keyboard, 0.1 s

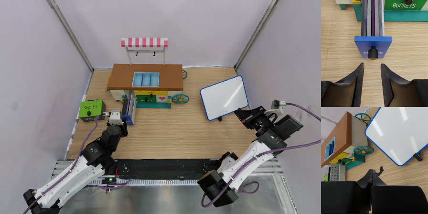R 352 612 327, -18 31 93, 69 71 -11, 0. L -222 731 324, 5 41 91, 100 -3 -4, 27. Camera 863, -2 86 51, 100 2 0

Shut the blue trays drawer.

-
